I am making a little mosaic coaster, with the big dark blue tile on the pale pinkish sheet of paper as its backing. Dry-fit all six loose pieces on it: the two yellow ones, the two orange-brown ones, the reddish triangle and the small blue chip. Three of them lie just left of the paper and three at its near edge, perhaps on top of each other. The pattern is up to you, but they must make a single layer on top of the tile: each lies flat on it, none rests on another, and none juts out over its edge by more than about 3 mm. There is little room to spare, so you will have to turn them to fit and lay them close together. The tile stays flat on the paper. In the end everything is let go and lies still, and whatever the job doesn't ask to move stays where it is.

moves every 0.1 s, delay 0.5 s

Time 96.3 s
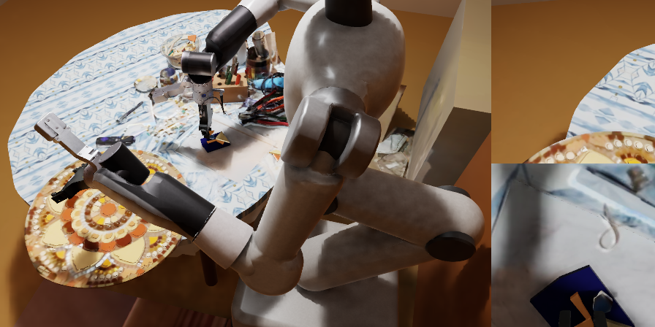C550 R471720465500600500519500598017e526634519 L392686392427560532540501592069e505673337

R500500498
R500500498
hold
hold
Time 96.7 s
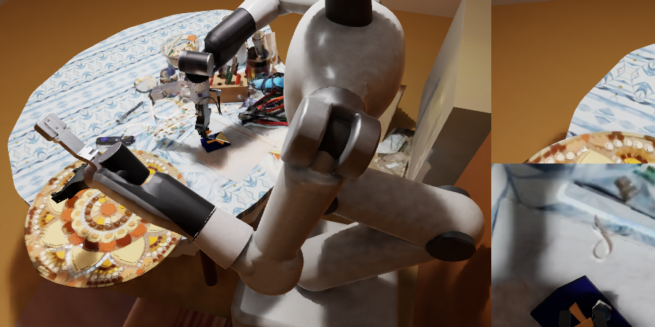C550 R470720465499600500524500597017e526636518 L392686392427560532540501592069e505673337

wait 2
R496502500
R491504502500501499490
R491508502
R494510501
R498509501e496495499
R499508501500501500490e496494500
R498506502
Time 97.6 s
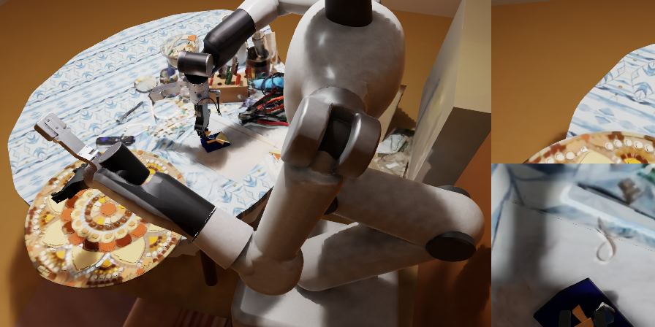C550 R468721465500600499524501597017e526637517 L392686392427560532540501592069e505673337

R499506501
R500506501
R500507501
R500506501
